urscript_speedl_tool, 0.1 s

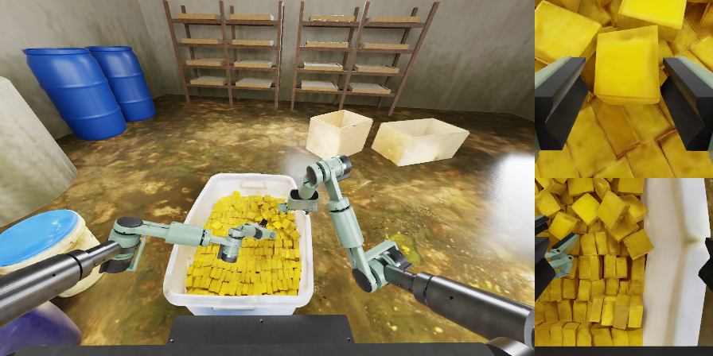R 132 585 522, 0 91 41, 100 -1 0, 75. L 19 779 572, 35 74 57, 86 -1 -52, 44. Base. Camera 1027, 1 61 79, 100 -2 0

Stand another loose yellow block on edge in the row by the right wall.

speedl(in_tool([0.000, 0.000, 0.000, 0.00, 0.00, 0.00]), a=5) # right
rq_move(0) # right
speedl(in_tool([0.004, -0.003, -0.001, 0.01, 0.01, 0.03]), a=5) # left
rq_move(138) # left
set_base([0.000, 0.000, 0.00])
